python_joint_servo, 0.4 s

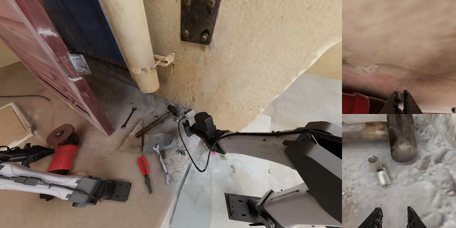R joints 39 105 44 27 -1 0, 356 -30 338, 63 52 -58, 63 -78 0, 25. L joints 82 139 115 -81 27 -62, 128 710 323, 41 -29 -86, 55 84 -3, 8. Camera 55 1 849, 58 10 -81, 10 -99 -5
right.servo_j([0.674, 1.834, 0.759, 0.463, -0.019, -0.001])
right.gripper.move(0.025)
left.servo_j([1.440, 2.430, 2.015, -1.418, 0.466, -1.079])
left.gripper.move(0.008)

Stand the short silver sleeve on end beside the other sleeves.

right.servo_j([0.398, 1.348, 0.581, -0.110, -0.233, -0.121])
right.gripper.move(0.031)
left.servo_j([1.483, 1.869, 1.632, -1.538, 0.465, -0.567])
left.gripper.move(0.002)
